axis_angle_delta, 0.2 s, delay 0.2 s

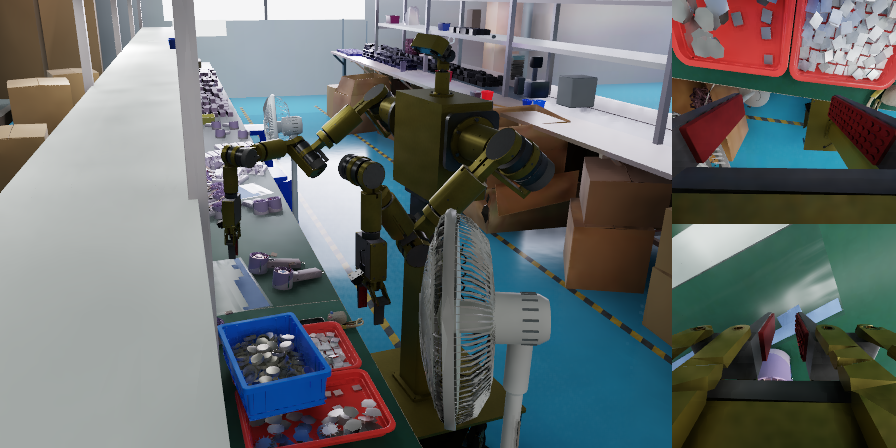R 591 -322 57, 2 -1 -100, -45 -89 0, 23. L 409 442 168, 0 2 -100, 2 -100 -2, 83. Camera 949 1676 891, -32 -88 -34, -94 34 0

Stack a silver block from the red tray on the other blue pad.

right position: 0.2 0.8 -0.6; rotation: 0.02 -0.01 -1.00 24.1; gripper: 2.5
left position: 0.2 0.1 0.2
